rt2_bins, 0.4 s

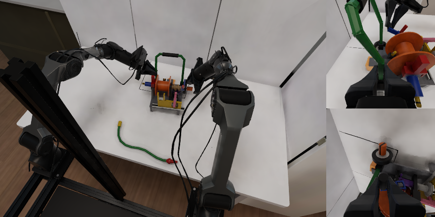R 479 -134 125, 24 46 -85, -93 -14 -34, 15. L 486 38 125, 12 -87 -48, -99 -13 -1, 10. Camera -159 -195 799, 55 16 -82, 29 -96 0

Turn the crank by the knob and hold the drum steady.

0 129 128 114 128 128 128 255 128 128 128 128 128 128 255
